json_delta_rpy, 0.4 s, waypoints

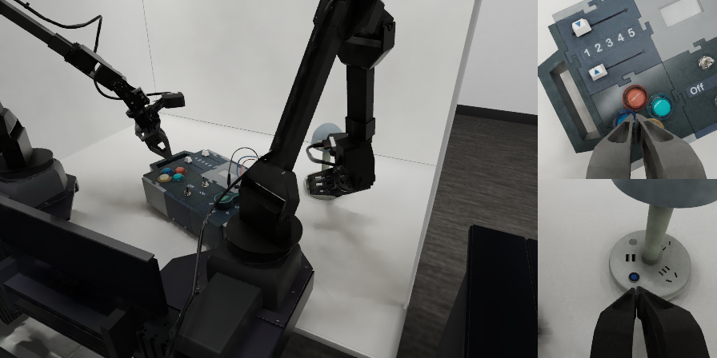R 375 -293 64, 68 49 -55, 58 -81 0, 0. L 225 83 138, 30 -28 -91, -69 -73 0, 0. Camera -410 -490 548, 78 36 -51, 41 -91 0

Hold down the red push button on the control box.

{"right": {"position": {"x": 3.5, "y": 4.5, "z": 6.6}, "rotation": {"roll": -0.3, "pitch": -1.3, "yaw": 0.3}}, "left": {"position": {"x": 1.9, "y": -4.0, "z": 5.9}, "rotation": {"roll": -0.5, "pitch": -0.6, "yaw": -0.3}}}
